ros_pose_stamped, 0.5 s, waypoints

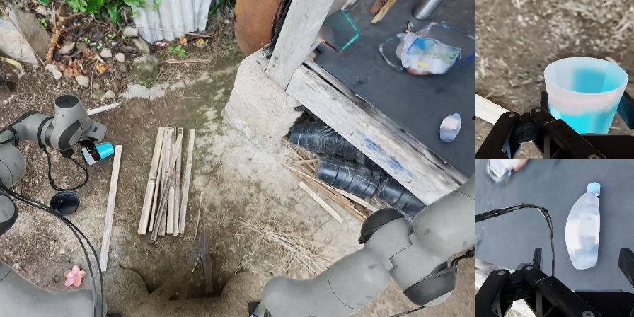R 453 -859 603, 70 9 -71, -48 -67 -56, 78. L 677 387 36, -1 1 -100, 84 54 -1, 72. Camera 5 11 1241, 47 -17 -87, -8 -98 15
right_pose: {position: {x: 0.4532, y: -0.8588, z: 0.6026}, orientation: {x: -0.854, y: 0.356, z: -0.329, w: 0.191}}
right_gripper: {position: 0.0783}
left_pose: {position: {x: 0.6775, y: 0.3869, z: 0.0361}, orientation: {x: -0.480, y: -0.877, z: 0.001, w: 0.006}}
left_gripper: {position: 0.0715}

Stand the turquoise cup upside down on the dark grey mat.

right_pose: {position: {x: 0.4373, y: -0.8110, z: 0.6026}, orientation: {x: -0.862, y: 0.322, z: -0.325, w: 0.217}}
right_gripper: {position: 0.0779}
left_pose: {position: {x: 0.6662, y: 0.3543, z: 0.1109}, orientation: {x: -0.483, y: -0.875, z: 0.029, w: 0.003}}
left_gripper: {position: 0.0318}
